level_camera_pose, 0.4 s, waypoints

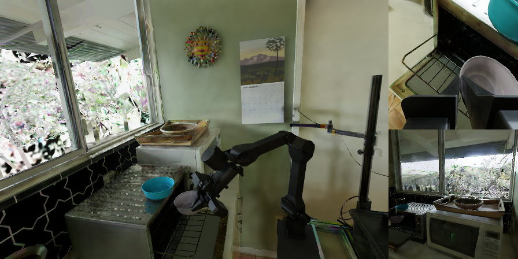R -30 403 569, -72 69 -10, -34 -23 91, 2. Camera 624, -2 22 98, 100 7 0
R492601392428569490466477591002

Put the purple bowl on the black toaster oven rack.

R492604392428569490465477591000
